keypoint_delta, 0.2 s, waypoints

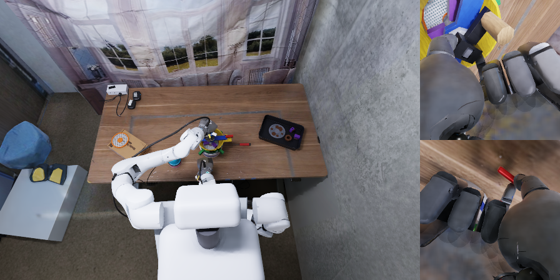R -65 1300 472, 4 100 4, -14 5 -99, 3, tips -42 -160 225, -44 -170 227, -17 -148 130, 6 -146 128, 25 -145 122. L -9 1155 619, -26 96 10, 27 -3 96, 32, tips -79 145 219, -81 188 220, -37 148 124, -17 150 123, 3 155 118. Camera 1335, -1 89 46, 100 1 0

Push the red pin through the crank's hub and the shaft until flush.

R500500500499500495501500504t500501500m500500500r500500500 L499502497496501475509499537t500500500i500499500m500500500r500500500
